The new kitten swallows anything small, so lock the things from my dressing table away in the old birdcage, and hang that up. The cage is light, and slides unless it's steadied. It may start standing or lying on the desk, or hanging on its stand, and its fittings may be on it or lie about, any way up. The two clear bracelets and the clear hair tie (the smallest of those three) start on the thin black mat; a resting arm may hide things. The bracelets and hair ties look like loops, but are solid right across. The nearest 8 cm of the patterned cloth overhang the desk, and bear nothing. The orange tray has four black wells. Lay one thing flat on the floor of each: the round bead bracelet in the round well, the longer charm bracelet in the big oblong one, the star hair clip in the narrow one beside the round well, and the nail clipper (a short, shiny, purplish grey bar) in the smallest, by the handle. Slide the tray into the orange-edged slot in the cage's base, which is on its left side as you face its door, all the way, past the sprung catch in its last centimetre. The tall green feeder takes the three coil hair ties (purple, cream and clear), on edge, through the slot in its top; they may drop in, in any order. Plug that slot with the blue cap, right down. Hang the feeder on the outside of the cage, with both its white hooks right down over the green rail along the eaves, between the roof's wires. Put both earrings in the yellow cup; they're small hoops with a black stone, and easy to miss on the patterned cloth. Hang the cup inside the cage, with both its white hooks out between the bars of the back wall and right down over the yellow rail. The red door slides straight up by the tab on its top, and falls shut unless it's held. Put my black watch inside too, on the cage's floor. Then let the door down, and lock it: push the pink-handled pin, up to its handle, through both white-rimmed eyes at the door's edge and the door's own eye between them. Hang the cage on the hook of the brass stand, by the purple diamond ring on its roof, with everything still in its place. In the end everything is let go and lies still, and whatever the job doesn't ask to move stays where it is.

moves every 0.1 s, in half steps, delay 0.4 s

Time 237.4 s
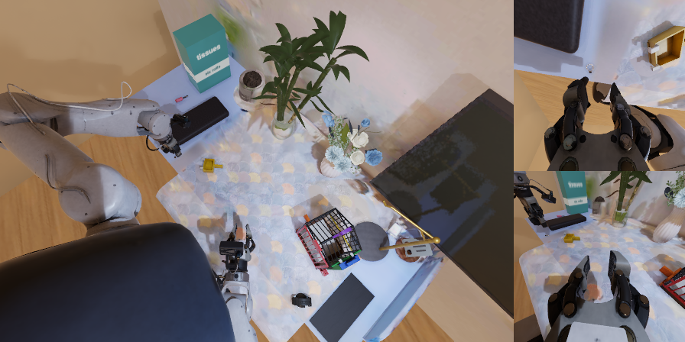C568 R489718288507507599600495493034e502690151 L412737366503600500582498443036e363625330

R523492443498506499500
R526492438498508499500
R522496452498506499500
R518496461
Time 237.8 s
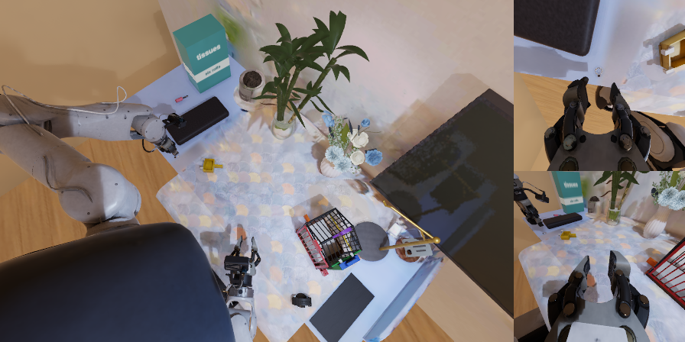C568 R494715276511507599599494489034e502684140 L408739368506600508582499443036e361623328

R514496466498504499500
R512498472
R509498477
R508498481498502499500
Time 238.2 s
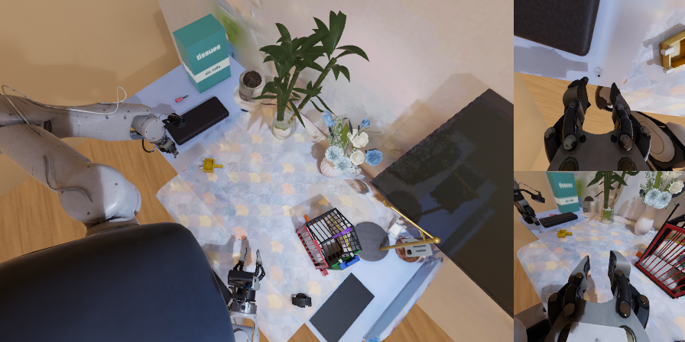C568 R498714267515507599599494485034e502678133 L408739368506600508582499443036e361623328

R507498483e490490486
R506498485
R506500485500502500500
R505500486
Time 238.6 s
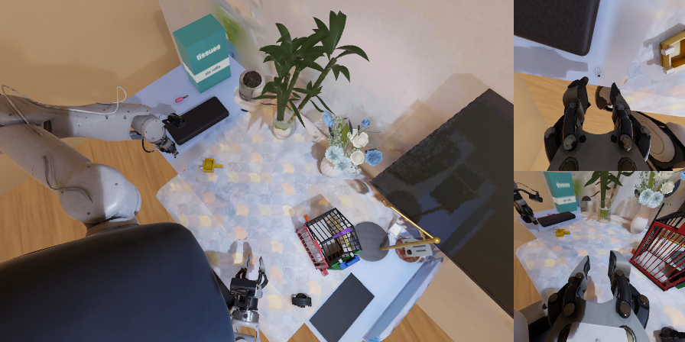C568 R500713262517508598598493483034e502675129 L408739368506600508582499443036e361623328

R504500488
R503500492
hold
hold
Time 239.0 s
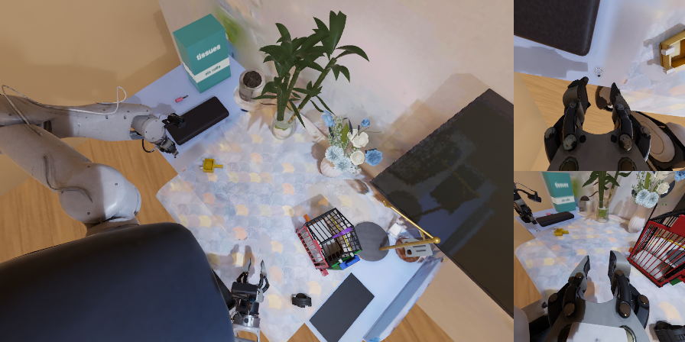C568 R501712259518508598598493483034e501673127 L408739368506600508582499443036e361623328

hold
hold
hold
L500512503500490500500
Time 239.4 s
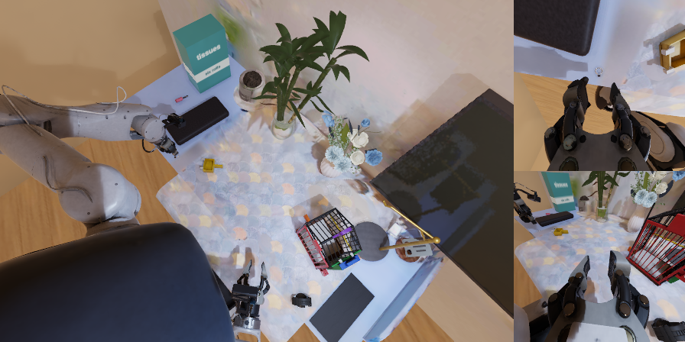C568 R501712259518508598598493482034e501672126 L408739368506600508582499443036e361624328

L499522504500478500500
L501534506500482500500
L504536505500492500500
L502532501499494502500
L502526501
L502522501
L502518501
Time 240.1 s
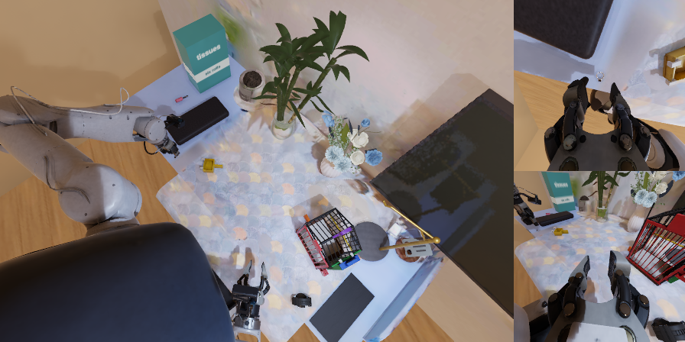C568 R501712259518508598598493483034e501672126 L408745369505599509588499453036e363627330

L502514501
L502514501
L503514500
L503514500
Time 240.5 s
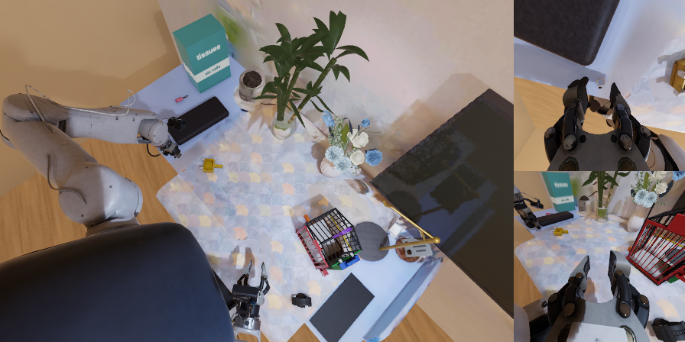C568 R501712259518508598598493483034e501672126 L408750369505600509589500454036e365629333

L503508500
L503502500500502500471
L503500500500502500471
L504500498498500499482
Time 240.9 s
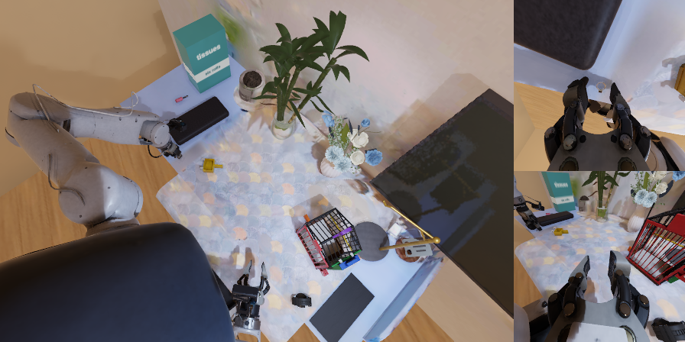C568 R501712259518508598598493483034e501672126 L408752370505600509589500454036e366630335

L501500498498500499494
L501500498500500500494
L500500500500500500494
hold
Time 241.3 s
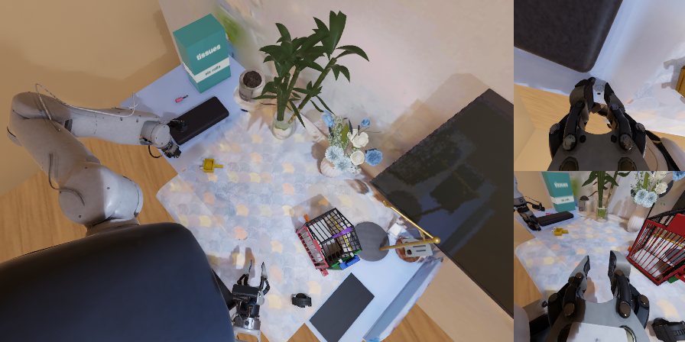C568 R501712259518508598598493483034e501672126 L408753370505600509589500454014e367630335

hold
hold
hold
L504472498
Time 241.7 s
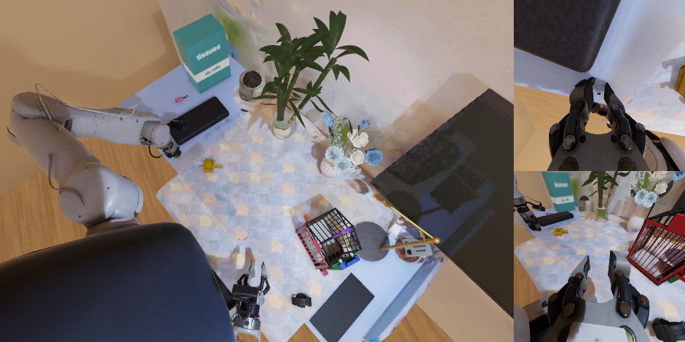C568 R501712259518508598598493483034e501672126 L408753370505600508589499454014e367630335

L507444497
L535450495503504500490
L558468487502508501490
L566480483500508500490
L567482488501508498490
L570484488501508498490
L570484488501506498490
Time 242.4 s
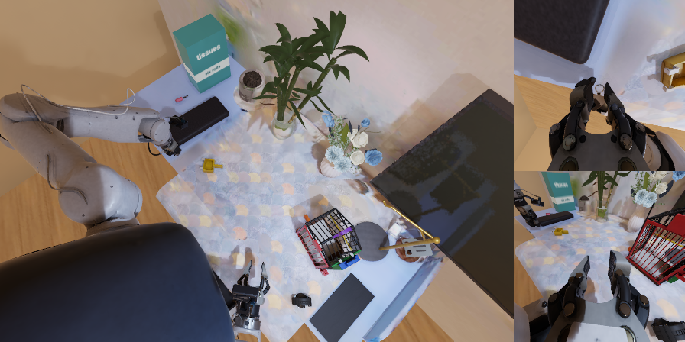C568 R501712259518508598598493483034e501672126 L414744368504600508588500452014e366628334

L568486487498506499490
L565490487
L557492489501504498490
L543494491
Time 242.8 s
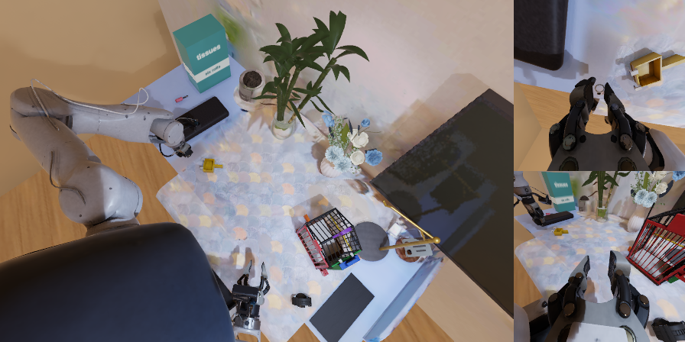C568 R501712259518508598598493483034e501672126 L426741365504600508586501448014e370628338

L533496491500504500490e525494520
L529496493e525492517
L525496496
L521498495
